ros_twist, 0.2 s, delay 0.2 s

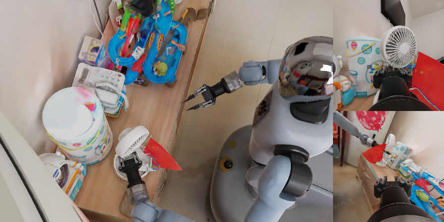R 366 -121 399, 76 55 -34, 65 -60 47, 34. L 564 114 436, 54 -84 -1, -84 -54 -2, 26. Camera 253 623 1959, 11 -41 -91, -97 -26 0

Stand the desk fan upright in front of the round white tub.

right_twist: {linear: {x: 0.000, y: 0.000, z: 0.000}, angular: {x: 0.00, y: 0.00, z: 0.00}}
right_gripper: {position: 0.034}
left_twist: {linear: {x: 0.002, y: 0.001, z: -0.033}, angular: {x: 0.00, y: 0.00, z: 0.00}}
left_gripper: {position: 0.000}
